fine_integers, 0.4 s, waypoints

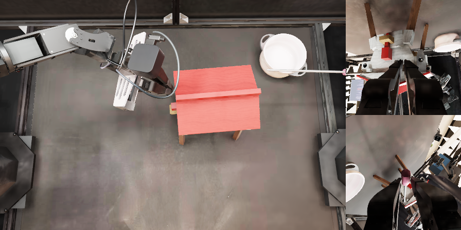R 216 -397 173, -58 55 -60, -72 -1 69, 12. L 173 13 174, -19 -75 -63, 96 -27 3, 0. Camera 4 -1 705, 20 1 -98, -1 -100 -1
21568,-39677,17304,16778,-21152,-13322,1199,17253,1343,17444,19476,14593,-9032,0

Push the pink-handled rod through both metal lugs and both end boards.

22862,-37461,17827,17094,-20284,-12756,0,16844,1057,16261,19623,14784,-9171,0
